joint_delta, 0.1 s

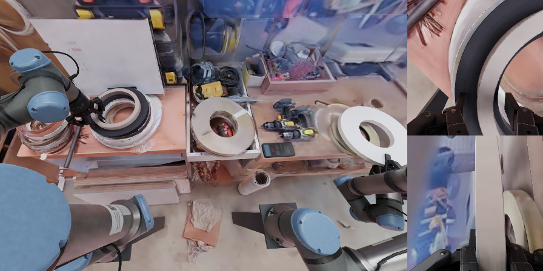R joints -161 -159 -107 85 135 89, 251 -909 80, 90 -44 -1, -1 1 -100, 26. L joints -64 -89 -120 -61 90 -22, 449 416 191, 0 0 -100, 73 -68 0, 45. Camera 72 1 808, 42 -5 -91, -6 -100 3

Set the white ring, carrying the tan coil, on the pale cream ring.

R500581458465500495474 L500500500500500500499
